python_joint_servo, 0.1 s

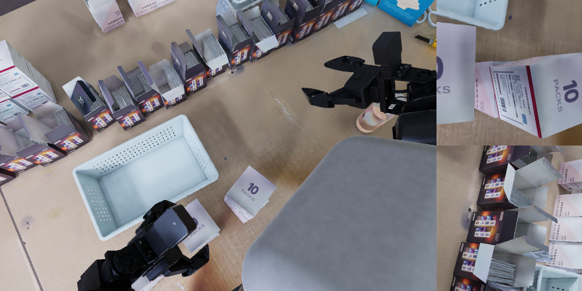R joints 20 -7 -28 -152 17 69 60, 371 -332 222, 77 24 -59, 28 -96 -2, 92. L joints 2 55 -21 -167 -6 81 -66, 214 102 212, 5 -55 -84, -99 -11 1, 92. Camera 164 72 882, 25 -16 -95, -53 -85 0
right.servo_j([0.341, -0.116, -0.487, -2.659, 0.301, 1.211, 1.056])
right.gripper.move(0.092)
left.servo_j([0.035, 0.952, -0.362, -2.923, -0.105, 1.418, -1.150])
left.gripper.move(0.092)

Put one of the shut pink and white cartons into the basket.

left.servo_j([-0.038, 0.952, -0.459, -2.917, -0.112, 1.459, -1.118])
left.gripper.move(0.072)
